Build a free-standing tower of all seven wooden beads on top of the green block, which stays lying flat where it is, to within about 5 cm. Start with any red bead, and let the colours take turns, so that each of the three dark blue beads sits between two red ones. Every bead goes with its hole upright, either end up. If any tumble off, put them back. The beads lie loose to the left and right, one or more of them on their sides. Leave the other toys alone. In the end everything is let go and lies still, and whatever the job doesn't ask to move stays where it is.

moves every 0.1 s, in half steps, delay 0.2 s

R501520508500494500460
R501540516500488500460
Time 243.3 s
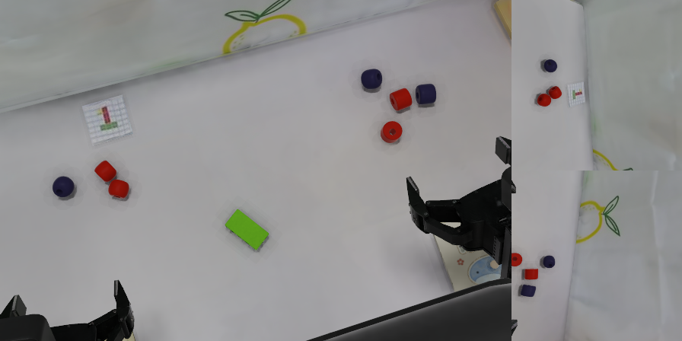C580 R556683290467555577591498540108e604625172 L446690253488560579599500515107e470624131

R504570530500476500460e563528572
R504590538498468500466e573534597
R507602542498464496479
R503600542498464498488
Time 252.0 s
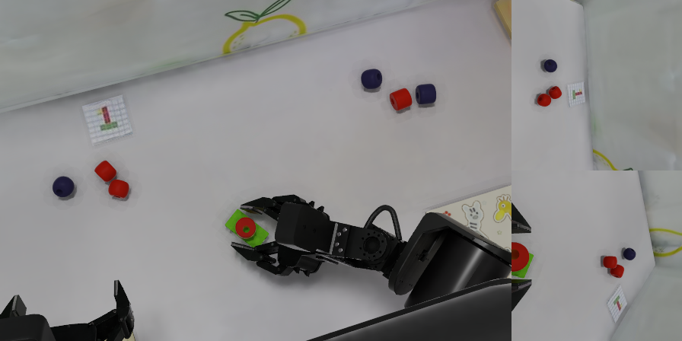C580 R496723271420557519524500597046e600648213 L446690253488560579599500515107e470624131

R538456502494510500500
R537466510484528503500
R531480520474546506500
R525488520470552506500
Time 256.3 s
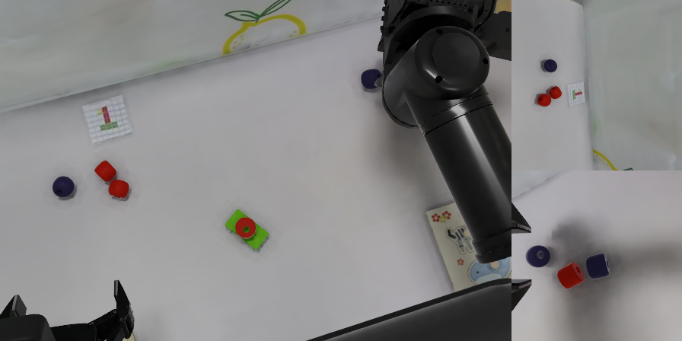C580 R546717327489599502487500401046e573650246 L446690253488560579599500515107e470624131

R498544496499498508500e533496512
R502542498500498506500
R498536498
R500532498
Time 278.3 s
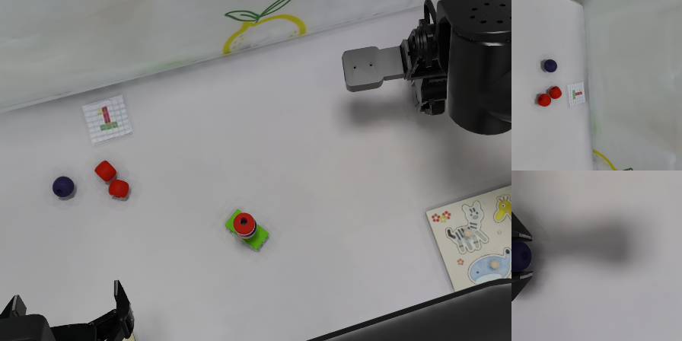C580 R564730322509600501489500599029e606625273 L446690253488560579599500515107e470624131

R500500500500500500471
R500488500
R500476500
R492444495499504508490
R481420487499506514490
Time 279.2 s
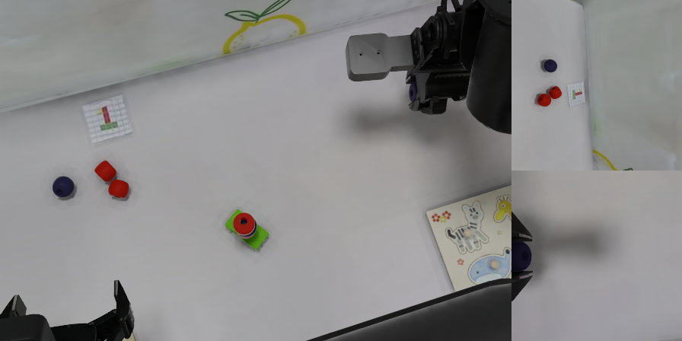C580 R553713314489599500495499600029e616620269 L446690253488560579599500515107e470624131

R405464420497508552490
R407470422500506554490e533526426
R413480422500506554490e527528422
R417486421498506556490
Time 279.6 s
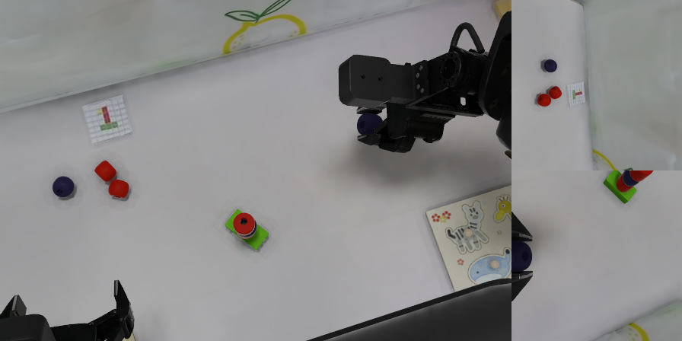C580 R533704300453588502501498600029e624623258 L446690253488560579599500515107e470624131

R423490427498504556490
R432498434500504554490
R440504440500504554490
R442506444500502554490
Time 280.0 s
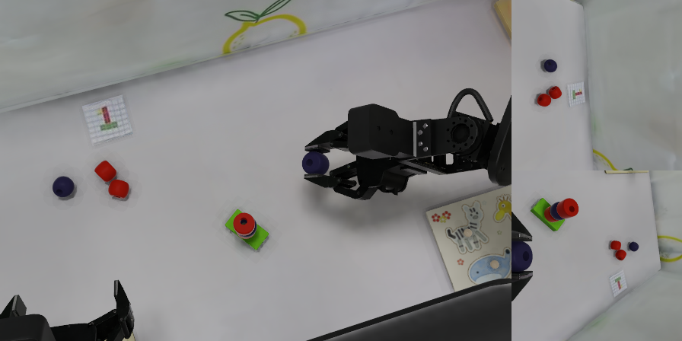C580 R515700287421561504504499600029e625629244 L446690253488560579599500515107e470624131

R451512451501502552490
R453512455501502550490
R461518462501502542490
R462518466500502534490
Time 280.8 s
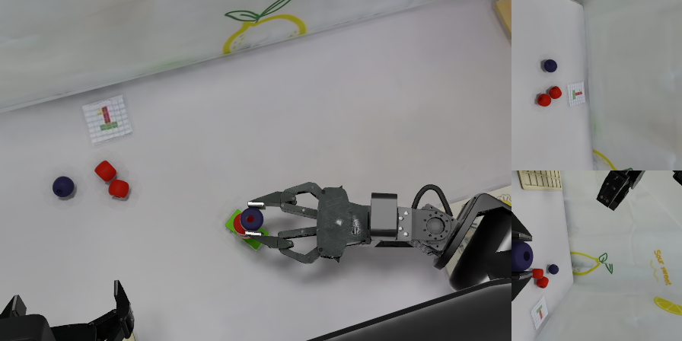C580 R498703271401510507507500600029e604647230 L446690253488560579599500515107e470624131

hold
hold
hold
R498506500
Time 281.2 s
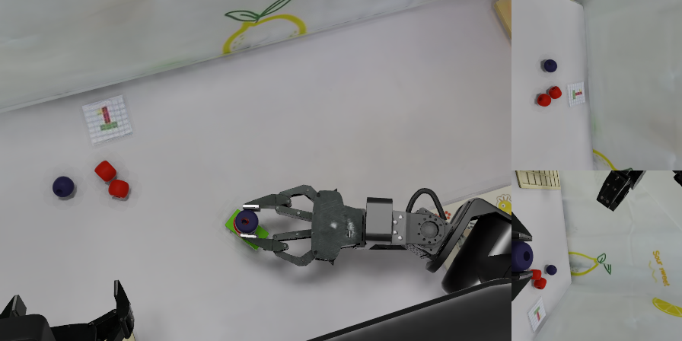C580 R497703271401509507507500600029e601648229 L446690253488560579599500515107e470624131

R494512500
R494510502
R496508502
R498510502
R498506502
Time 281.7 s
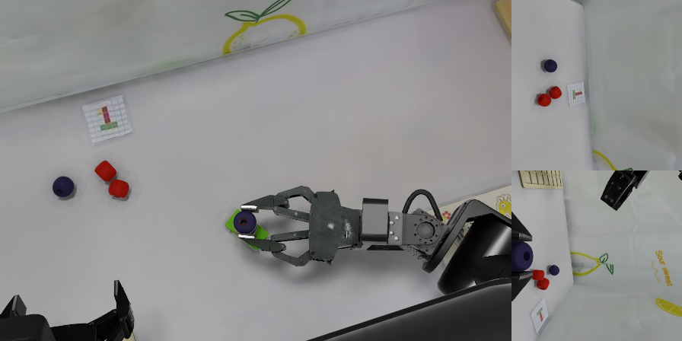C580 R496705271401509507507500600029e600649229 L446690253488560579599500515107e470624131

hold
hold
hold
R500500500500498500518
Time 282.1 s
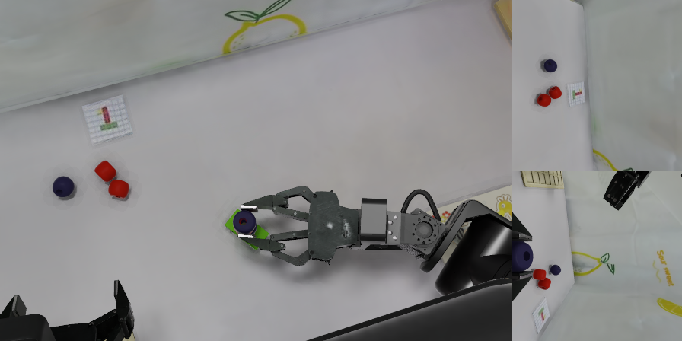C580 R496706271401509507507500600029e598649230 L446690253488560579599500515107e470624131

R500500500500498500518
R500498500500500500516
R500498500500500500505
hold
hold
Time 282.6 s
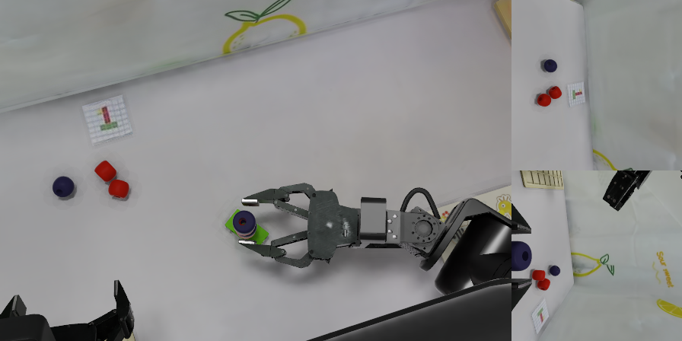C580 R496706271401509506506499600046e598649230 L446690253488560579599500515107e470624131

hold
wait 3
R508494499 L504508524498502500460
R516490499 L509516548494504498460
R528482498 L511530573482506497460e439578574
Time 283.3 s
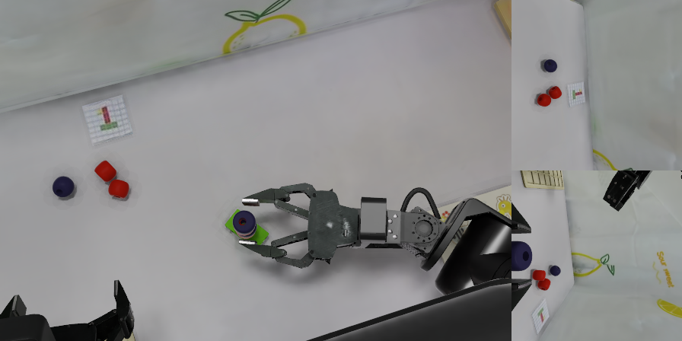C580 R496706271401509506506500600046e600648230 L447691254489561579599500514100e468628134

R534476500 L512542587472506498466e427596611
R549472513500514498500 L510538588466508498479
R560470526498528494500 L511538579462506497489
R566476536495536492500 L507536572458506497500
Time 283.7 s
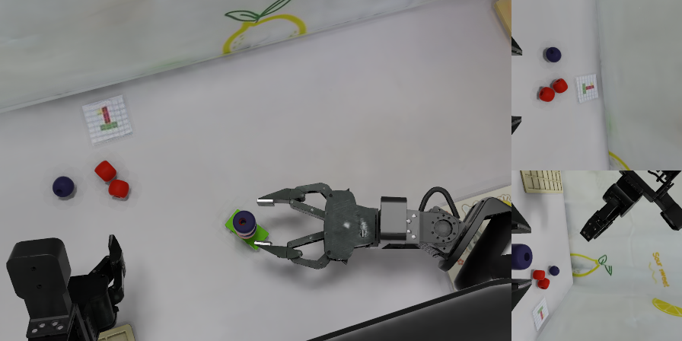C580 R503701272401510510510500600046e608645228 L449701266493577564599500511050e460642153

R565478548495540490500 L508538566452506495500
R562486558495542490500 L503524550466502498500
R560488564495542492500 L492510535480500501500
R556498566495542492500 L485518515476500502500e421484573
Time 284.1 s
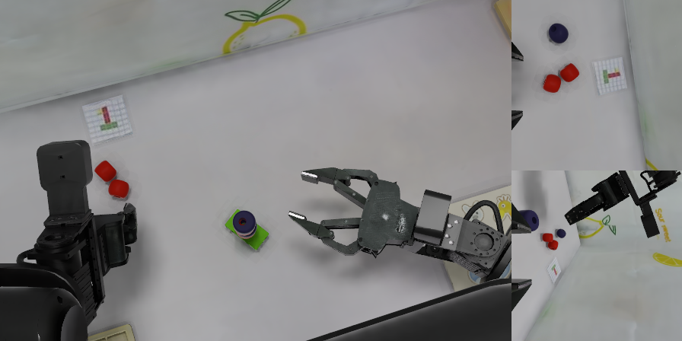C580 R516698282409517537538501593046e619639222 L453708277498592539600499507048e452652182

R553504569497542490500 L487522517472502500500e431480585
R540510558497536492500e492504472 L489526519474502502500
R529514548498530494500e484510475 L491524519480500501500
R518514533498520496500 L501520514488500499500
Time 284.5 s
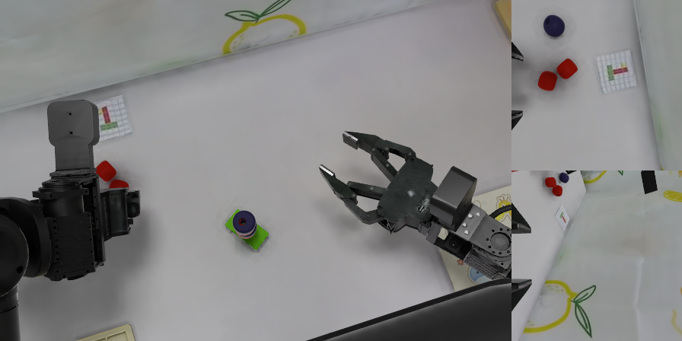C580 R527699296424524560562500578046e621637219 L451713280498597522600500506048e442650196

R510510523500508498500 L501518512494500500500
R505506514 L502510506e475488510
R503500508 L502504502e474490504
R500496504 L494504498
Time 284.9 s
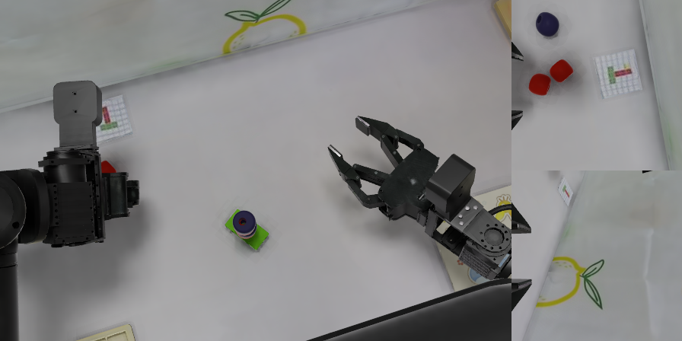C580 R529702300430527566569500573046e619638217 L452716282500599517600499507048e439649203

R498496504
R498496504
R500496504
R500498504
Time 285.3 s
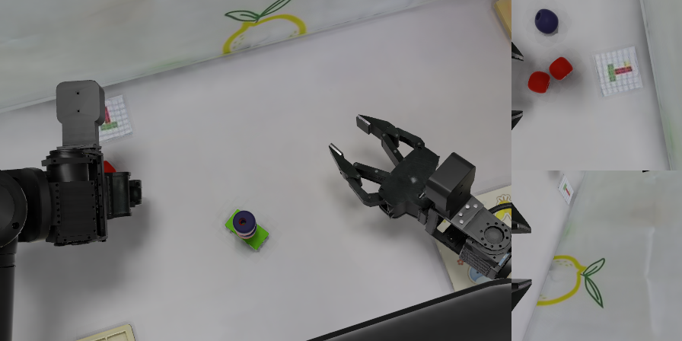C580 R529702300430526566569500572046e619638217 L452716282499599517600500506048e437648204

hold
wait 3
L498508502498500500500
L496516504
L496526506494500498500e473484520
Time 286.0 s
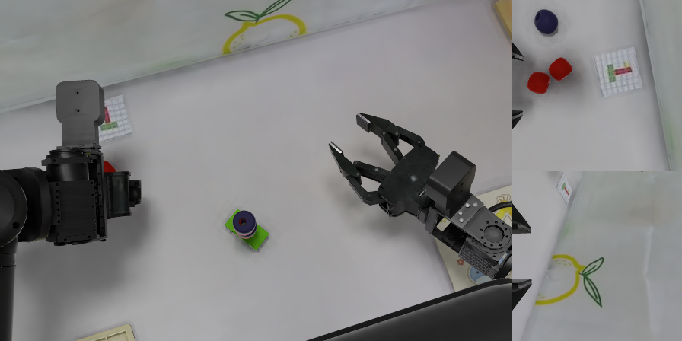C580 R529701300430526567569500572046e619638217 L451717282498599516600501506048e436647205

L498536506492502499500e470480528
L494540506492502503500
L498540504494502502500
L502534504
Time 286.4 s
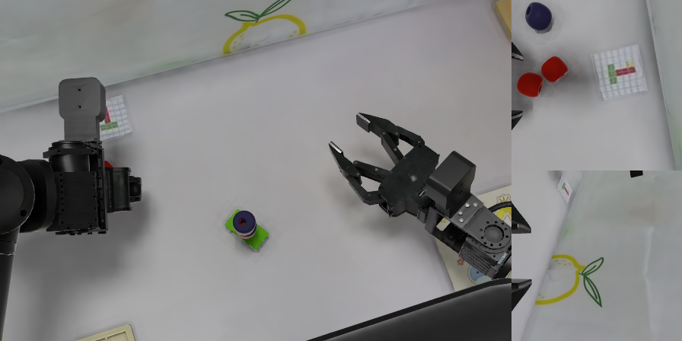C580 R529701301430526567569500572046e619638217 L450723283498599512600501506048e433645208

L504530502e487490515
L504520500e485488511
L500514496
L502506500
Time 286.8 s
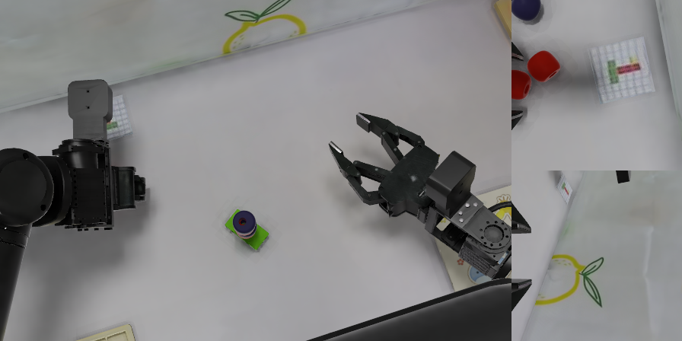C580 R529701301430526567569500572046e619638217 L450729284498599511600501506048e432643211

hold
hold
hold
hold
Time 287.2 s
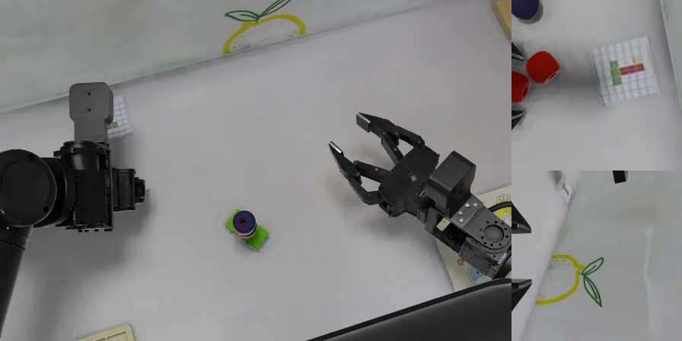C580 R529701301430526567569500572046e619638217 L450730284498599511600501506048e431643212

L502500500500500498460
L502498500500500498460
L500498500500500500463
L500498500500500500472
L500500500500500500472
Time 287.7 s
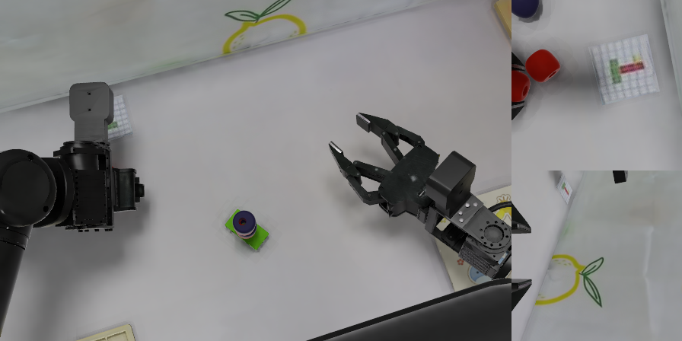C580 R529701301430526567569500572046e619638217 L451730284499599511600501506028e431643212

L500500500500500500472
L502498498500484500490
L504496496500466500490
L511498489500444498490
L513500487500428498490
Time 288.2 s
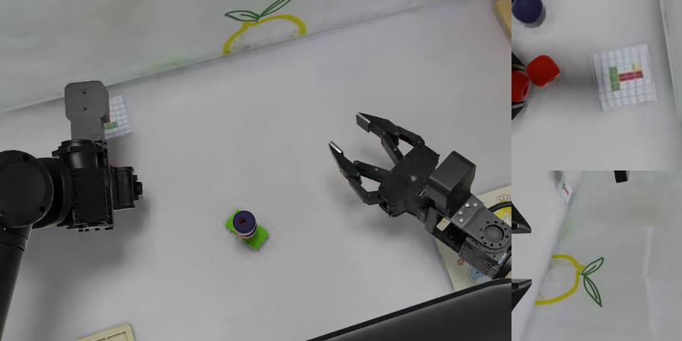C580 R529701301430526567569500572046e619638217 L450729284497599511599502513028e433644210

L515506485500432496490
L513508485500442496490
L507506489500462498490
L510504493500476498490e505502488
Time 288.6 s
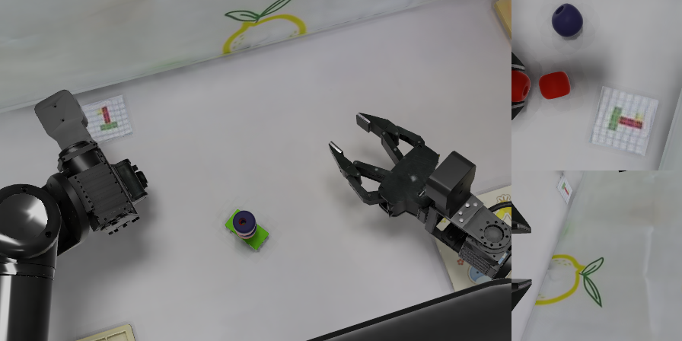C580 R529701301430526567569500572046e619638217 L451729282492599508580501560028e444650202

L504502498500488498490e492498495
hold
hold
hold
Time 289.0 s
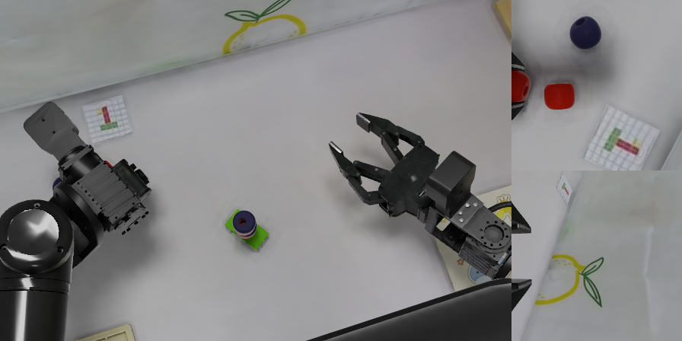C580 R529701301430526567569500572046e619638217 L452730281493599507573500568028e446651199

L500500500500500500519
L500500500500500500519
L500500500500500500516
L500500500500500500506
hold
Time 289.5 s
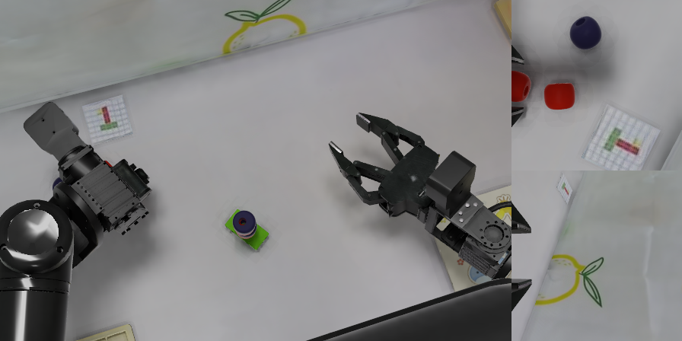C580 R529701301430526567569500572046e619638217 L452730281493599507573500568045e446651199

hold
hold
L500500502496516498500
L498500506490534495500
L491498513488544493500
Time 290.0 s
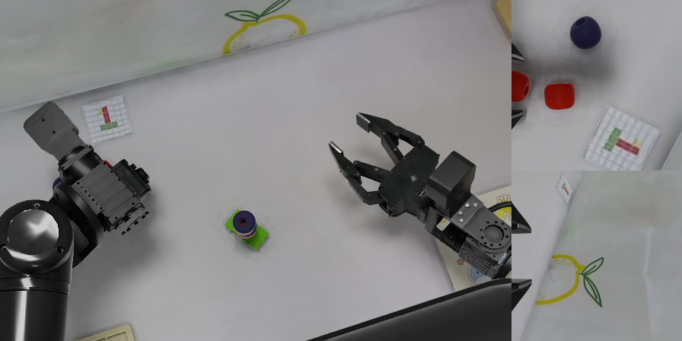C580 R529701301430526567569500572046e619638217 L453730281493600507575500566046e445651201

L487496517488550493500
L489496513492536497500
L489496511496518500500
L496502502498506500500
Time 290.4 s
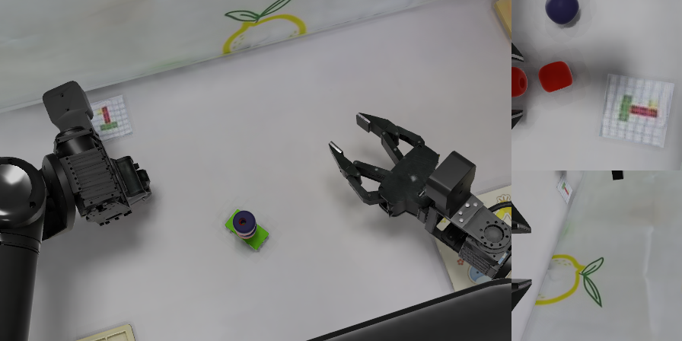C580 R529701301430526567569500572046e619638217 L452730283500600499592500538046e439646212

hold
Le492494505
Le492494505
hold
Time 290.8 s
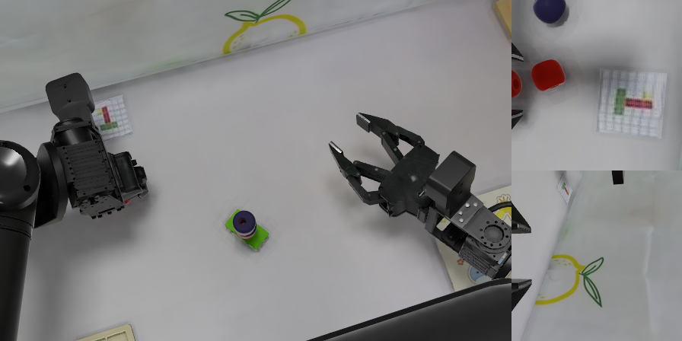C580 R529701301430526567569500572046e619638217 L452730283500600498593500536046e437645215

hold
hold
hold
L502500500500500500460
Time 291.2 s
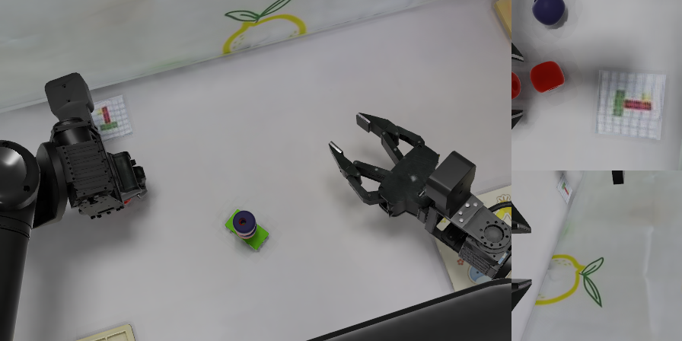C580 R529701301430526567569500572046e619638217 L451730283500600498593501536046e436644215

L500498500500500500460
L498498500500500500464
L498500500500500500472
L500500502500500500472
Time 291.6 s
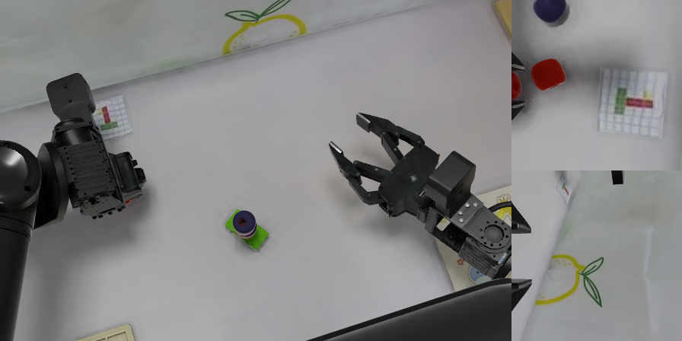C580 R529701301430526567569500572046e619638217 L451730283500600498593500536028e436644215

L500500500500500500472
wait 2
L500486500
L500474500
L500452502512502505490
L504436500525502510490
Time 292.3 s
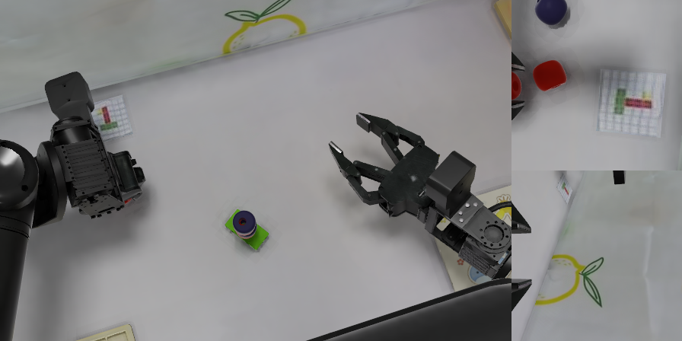C580 R529701301430526567569500572046e619638217 L451727283500600498593500536028e436645212

L514438495541502515490
L520450493553504519490
L533454486555508518490
L543454481555508518490
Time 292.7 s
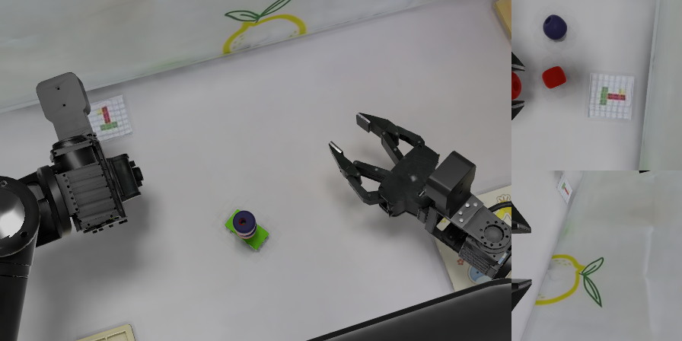C580 R529701301430526567569500572046e619638217 L452715285488596526594502535028e434647197

L555456476555508518490
L562460472553510517490
L574464467553512515490
L576466467553512515490
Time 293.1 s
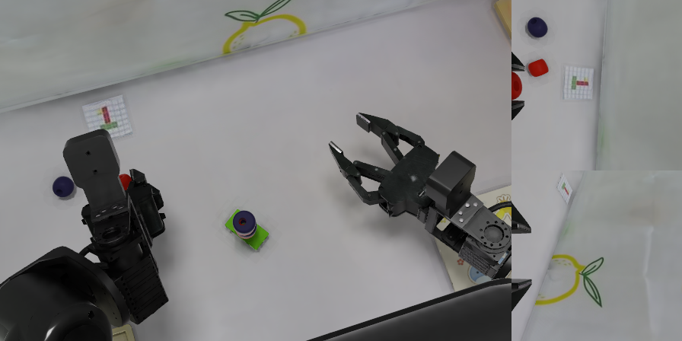C580 R529701301430526567569500572046e619638217 L459705284477574563595502532028e435646175

L588472460553514515490
L590478460551514515490
L601490457551516513490e565514476
L604494461551518513490e574522497
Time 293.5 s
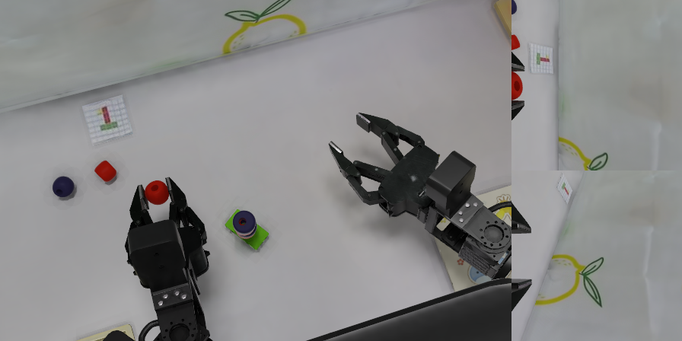C580 R529701301430526567569500572046e619638217 L473695279476537590597503525028e441645165

L594512462541518509490
L578520471533518508490
L551522483518510505490
L533524490506504502490
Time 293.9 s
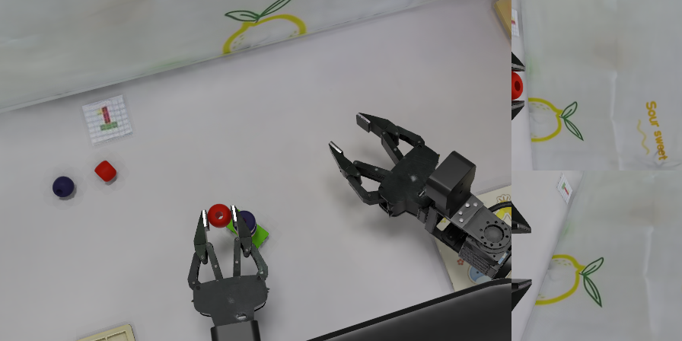C580 R529701301430526567569500572046e619638217 L492694272487504599599503513028e452648165

L516512497
L506506500
hold
hold
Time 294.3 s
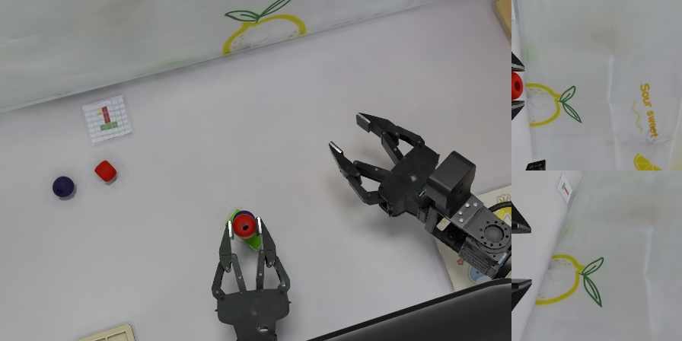C580 R529701301430526567569500572046e619638217 L496697271489501599599503511028e456650169

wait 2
L500502506
L501506510498500500490
L499508512
L499508512496500500490
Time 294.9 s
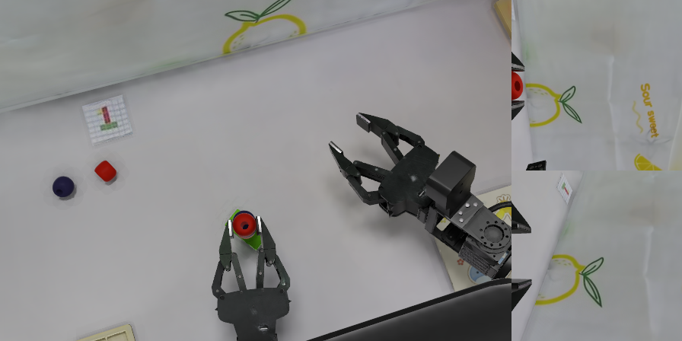C580 R529701301430526567569500572046e619638217 L497697272488502599599503511028e456651169

L499510508
L500510504
L500510500e493502514
L500506500e491502511
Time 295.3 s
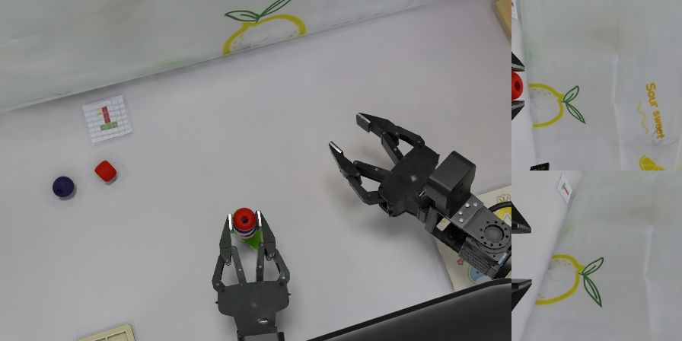C580 R529701301430526567569500572046e619638217 L496699273488503599599504511028e456651171

hold
hold
hold
hold
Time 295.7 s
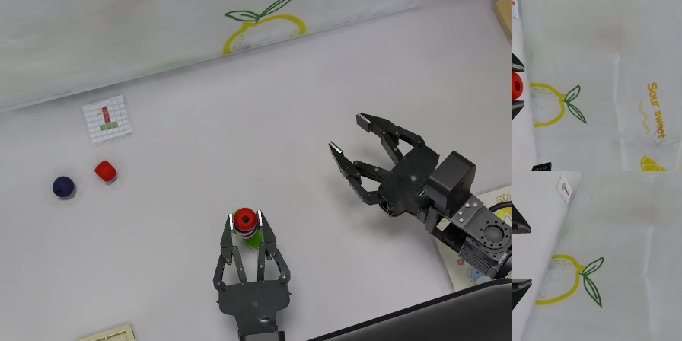C580 R529701301430526567569500572046e619638217 L497700273488503599599504511028e456651172

L498500500500500500519
L498500500500500500519
L500500500500500500517
L500500500500500500506
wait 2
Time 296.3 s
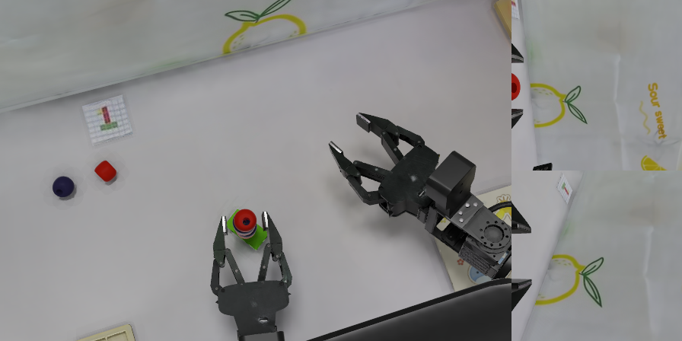C580 R529701301430526567569500572046e619638217 L496700273488503599599504511046e456651172

hold
L501494492
L501490486
L504480468
L507472455
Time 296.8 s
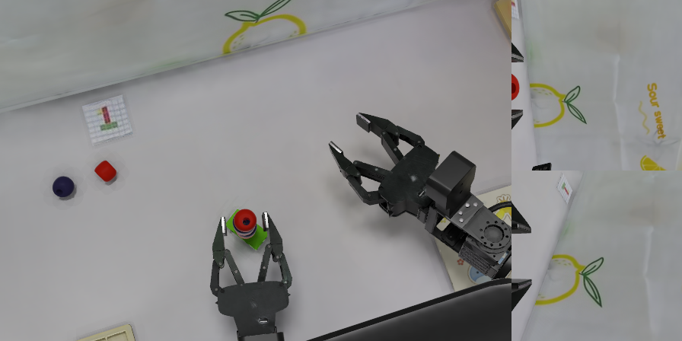C580 R529701301430526567569500572046e619638217 L496699272488503599599504511046e455650170

L508468445
L508466443
L507474457
L506484472
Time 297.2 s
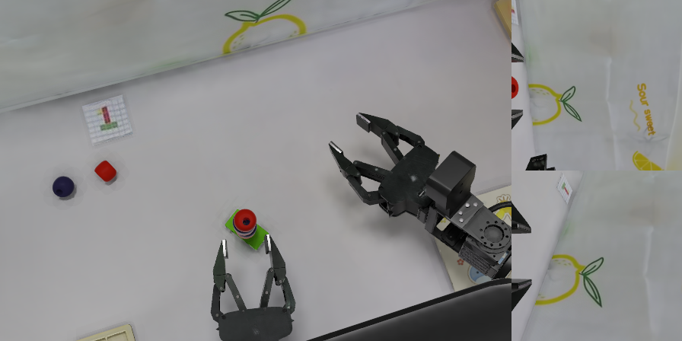C580 R529701301430526567569500572046e619638217 L497693263488503599599504511046e452648164

L501492486
L502498494
hold
hold
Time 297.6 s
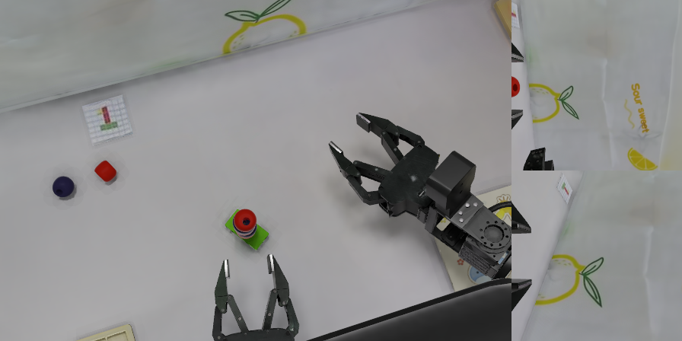C580 R529701301430526567569500572046e619638217 L498691259489503599599504511046e450646160

L494498502e498498494
L475498512496500500500e497492484
L447498522492500499500e492484468
L422496527490498497500e489476459
L408490526490498497500e489470455
